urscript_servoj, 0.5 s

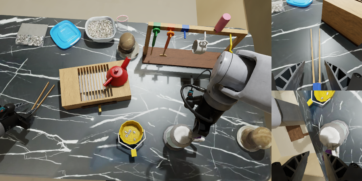R joints 49 -51 -76 -112 76 39 58, 238 -209 208, -46 15 -88, 80 -35 -48, 26. L joints 28 1 27 -94 -70 -12 -12, 334 402 30, 63 -31 -71, -44 -90 0, 40. Camera 164 3 854, 30 -3 -95, 3 -100 4
servoj([0.8537, -0.8968, -1.3219, -1.9556, 1.3304, 0.6856, 1.0189]) # right
rq_move(174) # right
servoj([0.4865, 0.0213, 0.4765, -1.6421, -1.2226, -0.2017, -0.2134]) # left
rq_move(132) # left

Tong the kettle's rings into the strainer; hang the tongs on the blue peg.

servoj([0.8539, -0.8969, -1.3220, -1.9551, 1.3310, 0.6855, 1.0172]) # right
servoj([0.4900, -0.0017, 0.4796, -1.6367, -1.2358, -0.2024, -0.1924]) # left
